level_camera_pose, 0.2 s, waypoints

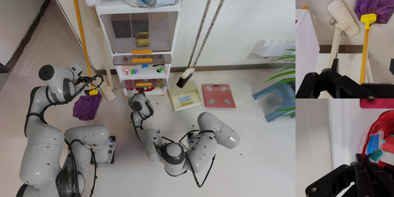R -64 1033 626, 5 66 75, 1 -75 66, 6. L -440 737 531, -2 87 49, -100 0 -4, 89. Camera 1136, -1 88 47, 100 2 0
R484758406505566575501425566006 L390684383498587549400500496089

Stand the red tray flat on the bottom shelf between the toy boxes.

R482762413503567574502426567000
